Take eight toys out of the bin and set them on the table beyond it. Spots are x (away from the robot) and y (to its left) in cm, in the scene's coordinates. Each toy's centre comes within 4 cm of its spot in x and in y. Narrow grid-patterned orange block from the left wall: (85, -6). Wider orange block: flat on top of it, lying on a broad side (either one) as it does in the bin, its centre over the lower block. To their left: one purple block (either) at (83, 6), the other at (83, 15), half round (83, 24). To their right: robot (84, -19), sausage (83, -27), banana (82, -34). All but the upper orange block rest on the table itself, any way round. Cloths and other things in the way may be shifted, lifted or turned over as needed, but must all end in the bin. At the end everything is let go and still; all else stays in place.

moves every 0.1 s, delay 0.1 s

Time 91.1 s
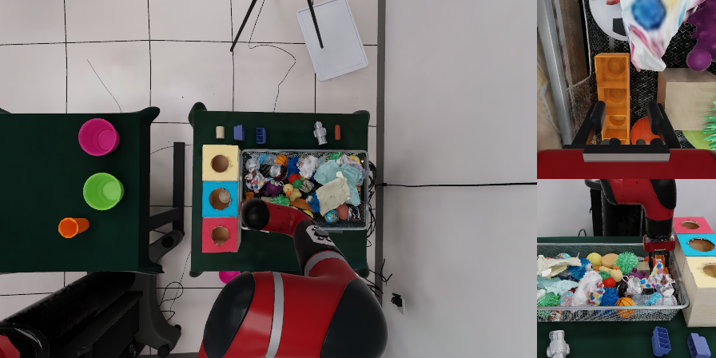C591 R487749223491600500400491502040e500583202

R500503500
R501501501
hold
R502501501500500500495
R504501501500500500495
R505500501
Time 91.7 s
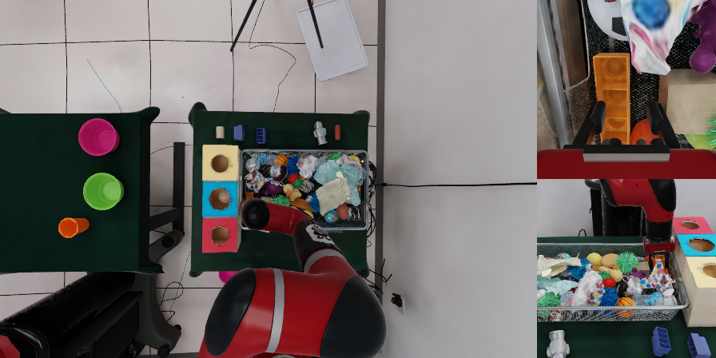C591 R486749223491600500400491502037e500584203

R507501501
R507501501
R507500500500501499490
R507500500500501499490
R508501500500500499493
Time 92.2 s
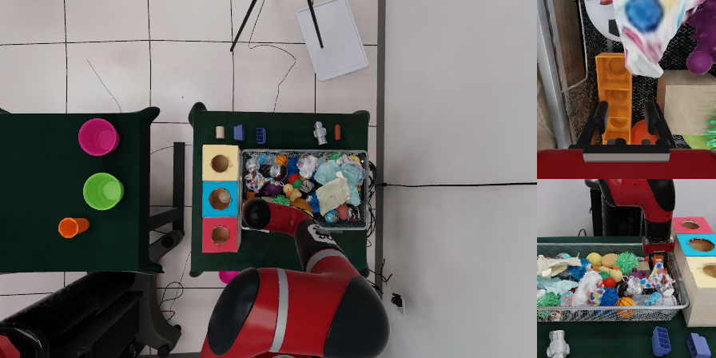C591 R487749223490600500400490502030e501584203

R508501500
R509501500
R509501500
R509501499
R509501499
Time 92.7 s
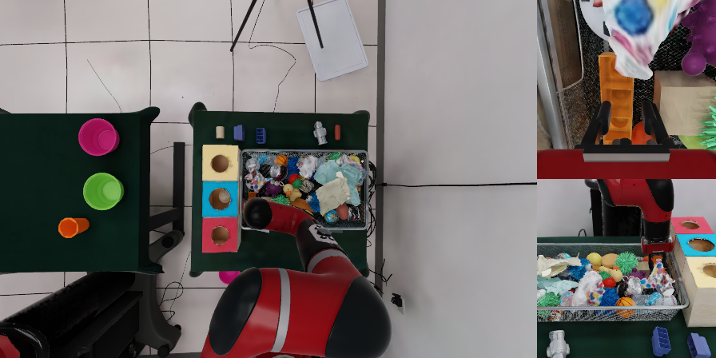C591 R489749223491600500400491501029e502584203

R509501499
R509501499
R508500499
R507500499
R506500499
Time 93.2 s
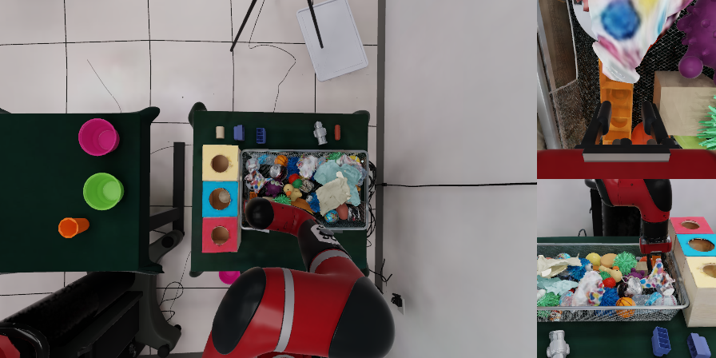C591 R490749223491600500400491501029e503584203

R505501499
R505501499
R500500500
hold
hold
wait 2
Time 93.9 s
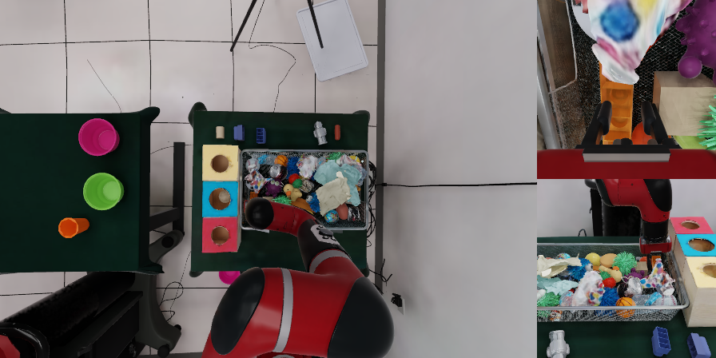C591 R490749223491600500400491502028e502584203

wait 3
R501496500
R500491500
R497492499500501500515
R494496499500501501515
R495499498500500501510
R497499500
R499503500
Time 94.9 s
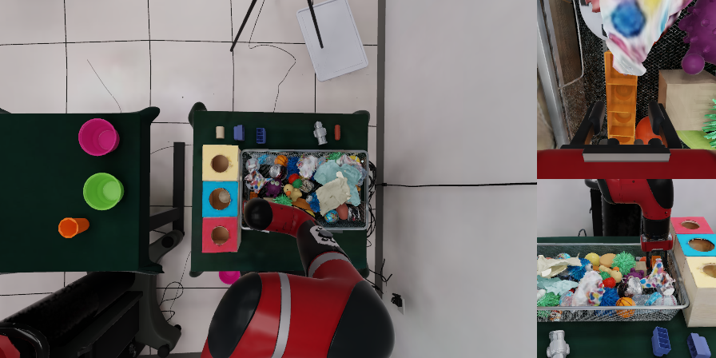C591 R489747223491600500400491503042e502583203

R498507500
R498511500
R498511501
R498511501
R498511500
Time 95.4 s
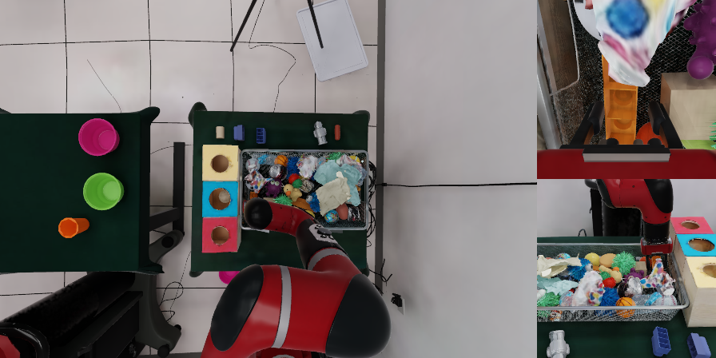C591 R489751223491600500400491503042e502586204

R499507500
R499503500
R499500501500500500460
R499500501500500500460
R499500501500500500471
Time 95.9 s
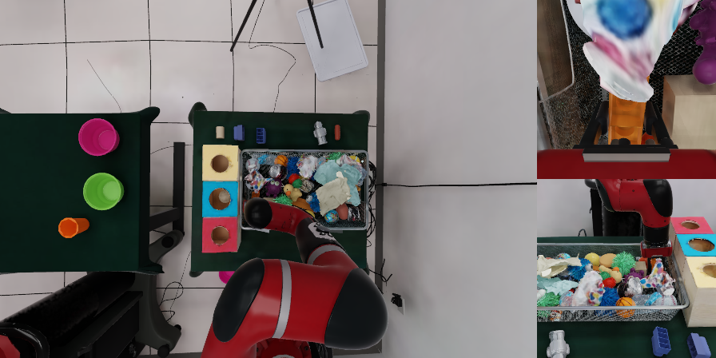C591 R488753223491600500400491503029e502588205

R499500500500500500472
R499500500500500500473
hold
hold
hold
hold
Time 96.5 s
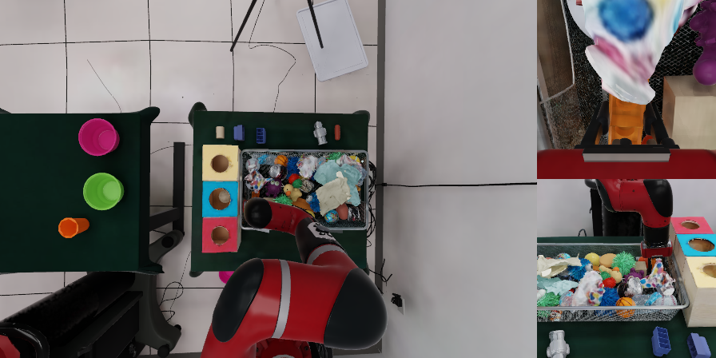C591 R488753223491600500400491503029e502588205

hold
R500492499
R500484498
R501475497
R501471497
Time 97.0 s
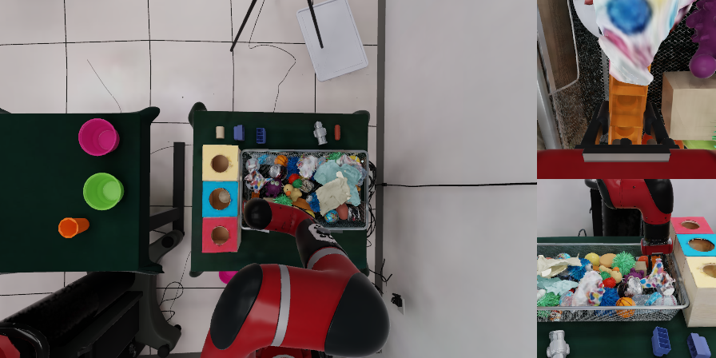C591 R488749222491600500400491503029e502583202

R502464497501496500490
R502458498501493500490
R504451501501489499490
R505447505502486499490
R510456519503485499490
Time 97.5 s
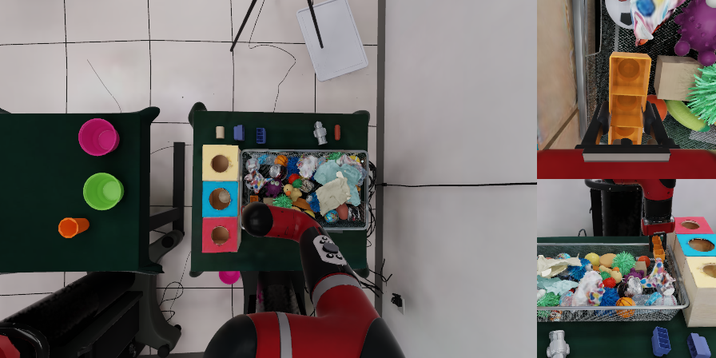C591 R489729220492600498401491487028e502569193

R514467529502485500490
R521482547502481500490
R526492560503478499490
R529499569503475499490
R529501570503471499490
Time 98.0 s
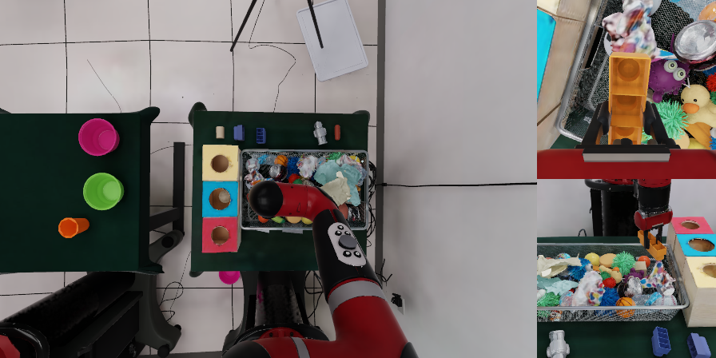C591 R498720241494600497414493450028e507567192

R530501573503470499490
R531501572503470499490
R531501573503471499490
R531502572502472500490
R529502570502474500490
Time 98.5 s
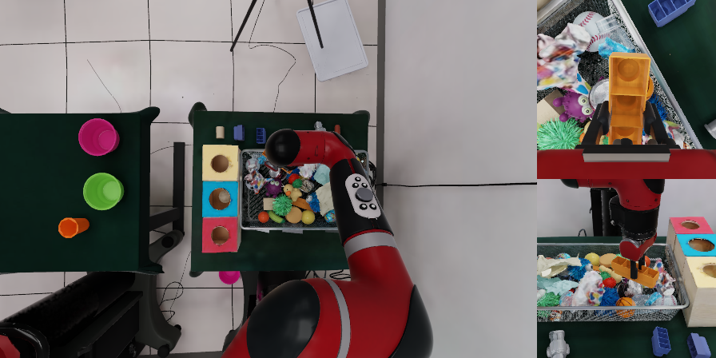C591 R513720274498600496456496410028e518584203

R528502568503476500490
R523508557503481500490
R519514547502486500490
R513530528501487500490
R506542518502488500490
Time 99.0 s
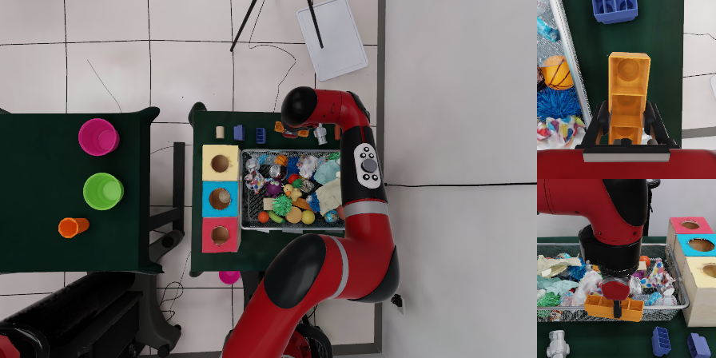C591 R524726299499600499490499401028e523606212

R500548506501490500490
R497547502500492500490
R497541500500496500490
R498536500
R499526500
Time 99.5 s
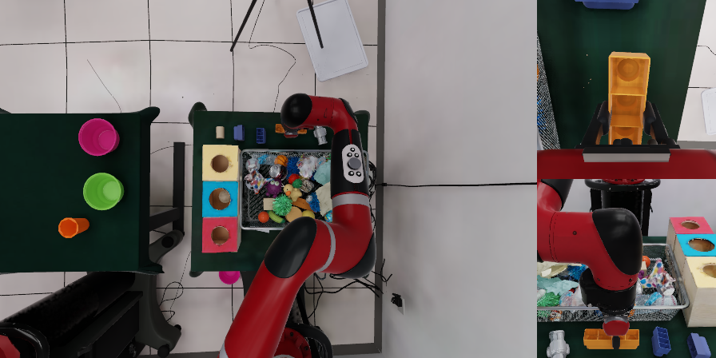C591 R524748300500600499501499400028e523623215

R499518501
R499512502
R499510502
R499507501
R499503500
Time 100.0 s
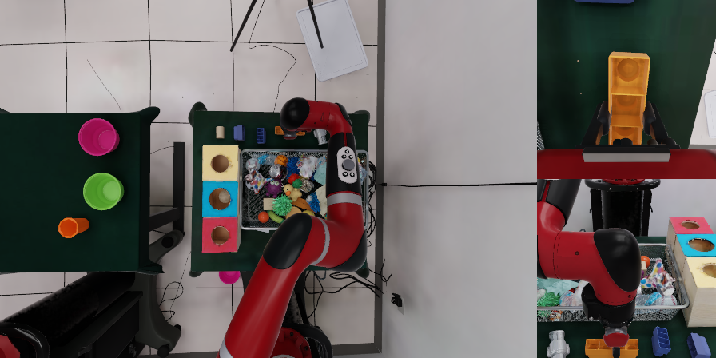C591 R524753300500600499501499400028e523629216

R499501501500500500515
R500500501500500500515
R499500501500499500513
hold
hold
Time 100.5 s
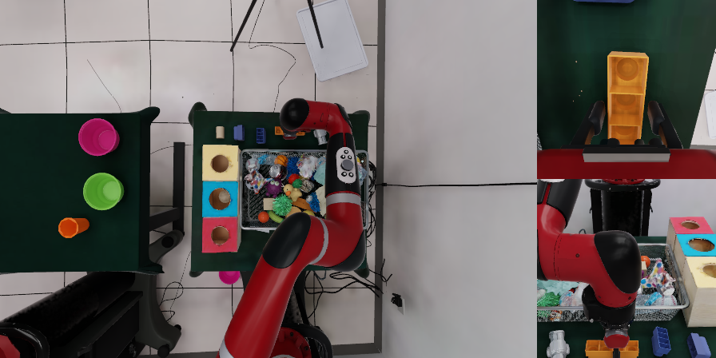C591 R524754300500600499501499400042e522629216

hold
R500492500
R500484500
R501469500
R503459500500501500500
R506448500500503500500
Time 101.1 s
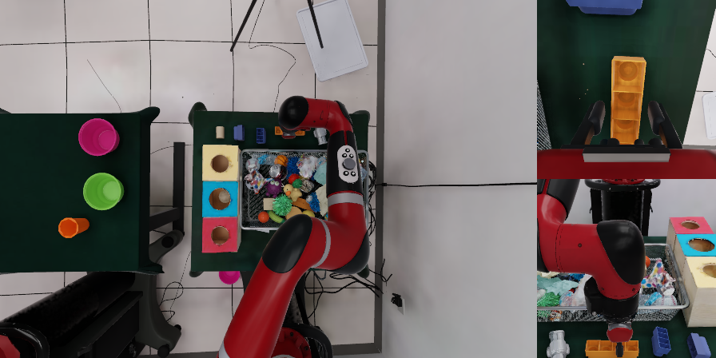C591 R522744300499600499502499400042e523621215

R507442499500504499500
R510449488501503499460
R511458478501503499460
R519477457499504499472
R523488446499505500492
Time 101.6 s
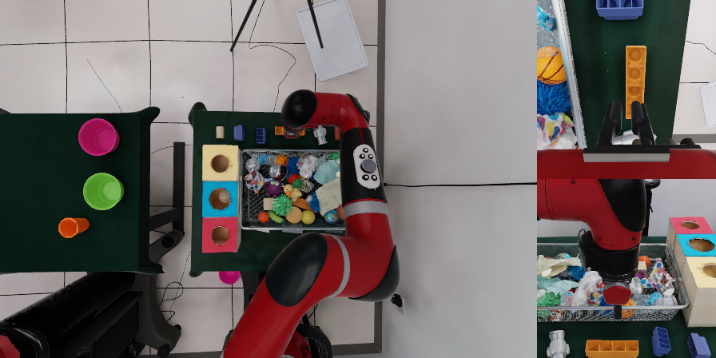C591 R524723293499600501496501400000e526599209

R527496431498506500500
R529498425499507499500
R530499422499507499500
R528499422498507500500
R528499423498508500500
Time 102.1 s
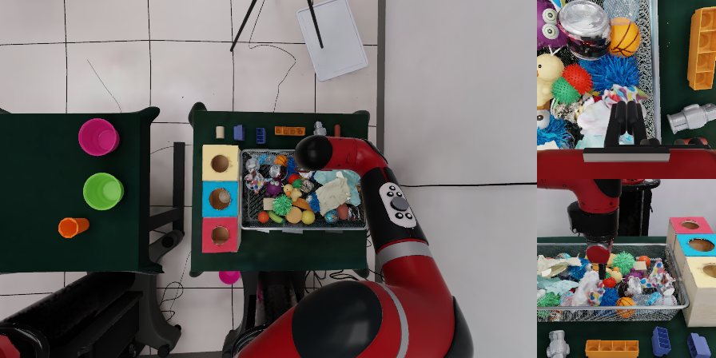C591 R534723260500600500486500401000e536577197

R528499424499508500500
R526499426499507500500
R526499427499506500500
R522499439499505500500
R519499449499504500500
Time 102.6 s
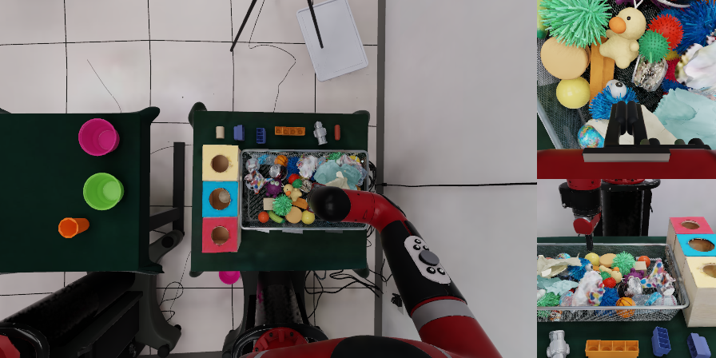C591 R545724227500600500476500403000e544565186

R513499466
R510500475
R506500488
R504499495
R503499499
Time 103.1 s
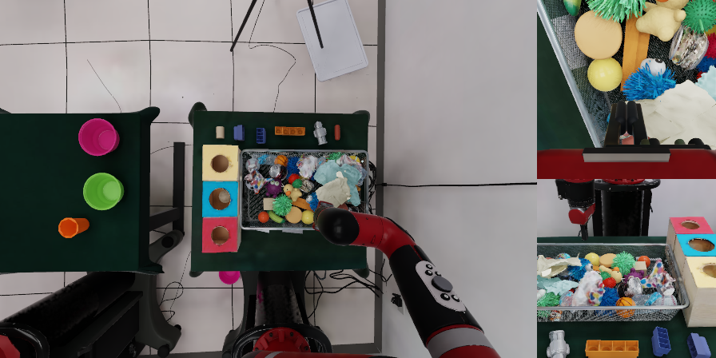C591 R548724217499600500475500403000e549562181

R502499499
R502500498
R502500498
R502500499
R502500499
R502500499
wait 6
R494504503500502500500
R489509507
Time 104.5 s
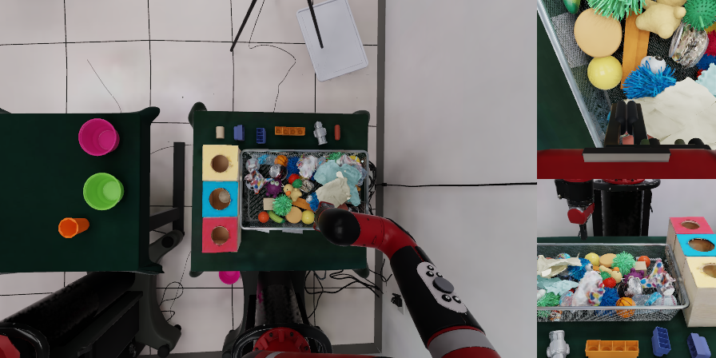C591 R548724217500600500472500404000e547564184

R478518514499504500500
R471525520500506500500
R474532516
R481535509
R491535502
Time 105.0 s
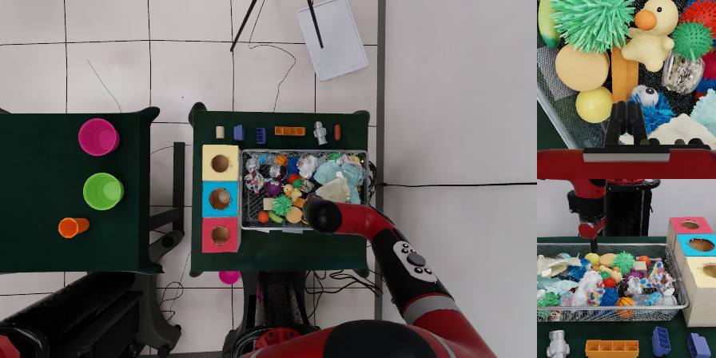C591 R539737224500600500466500406000e543573192

R496532501
R498525500
R498518500
R498513500
R498512501
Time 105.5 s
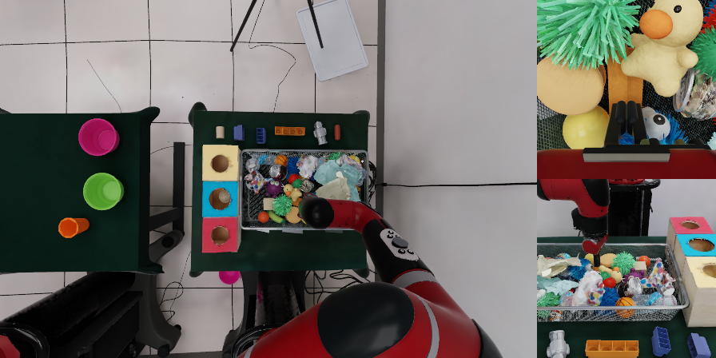C591 R539746223500600500467500406000e544581198

R502508500
R506504498
R509501497
R511501497
R508501498500501500540
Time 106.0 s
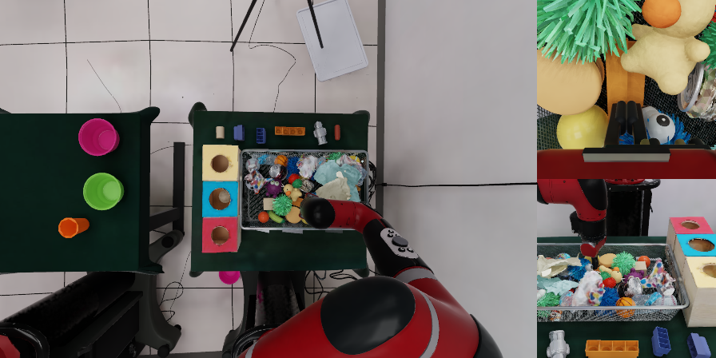C591 R542748223500600500467500406000e546583198

R505501499500501500540
R503501499500500500537
R503501499500500500517
R503500499500500500505
R503500499
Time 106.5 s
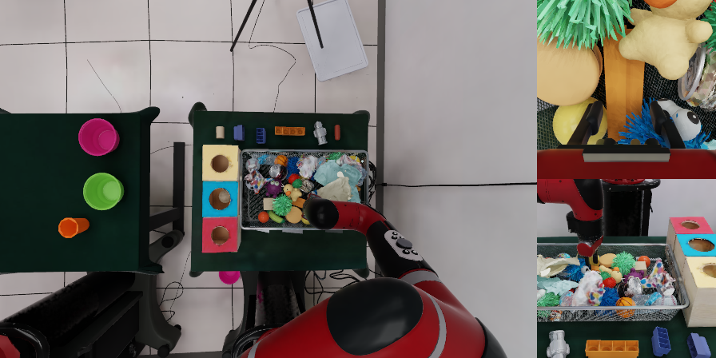C591 R544748222500600500466500406046e548583198

R503501499
R503501499
hold
hold
hold
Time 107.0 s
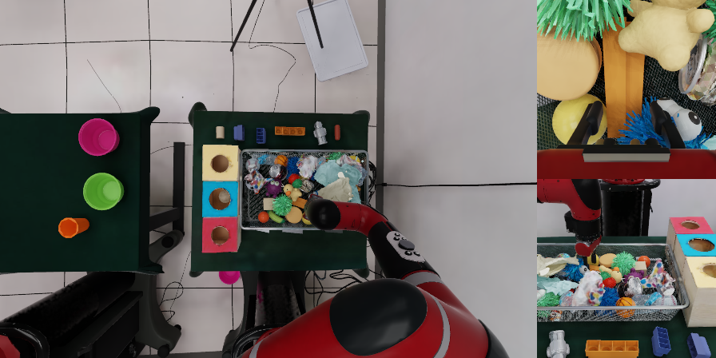C591 R545749222500600500466500406046e549583197

hold
R499504500
R499507500
R500509500
R500509500
R500510499
